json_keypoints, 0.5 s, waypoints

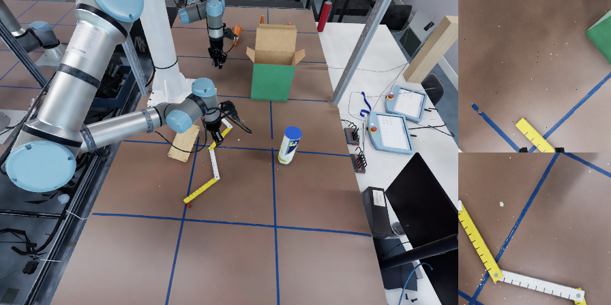R 322 -507 191, 8 6 -99, 50 -87 -1, 36. L 276 54 174, 4 -8 -100, 72 -68 8, 33. Camera 421 -1128 995, -4 57 -82, 100 7 0
{"right": {"points": [311.7, -515.0, 310.4, 308.0, -483.1, 191.4, 335.7, -531.4, 190.7]}, "left": {"points": [271.1, 63.0, 293.2, 294.9, 35.9, 175.8, 256.8, 71.8, 171.5]}}

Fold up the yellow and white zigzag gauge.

{"right": {"points": [223.7, -671.0, 226.6, 217.5, -638.2, 108.0, 254.2, -680.7, 107.6]}, "left": {"points": [251.6, 66.6, 213.8, 282.8, 48.1, 95.4, 222.0, 54.4, 94.2]}}
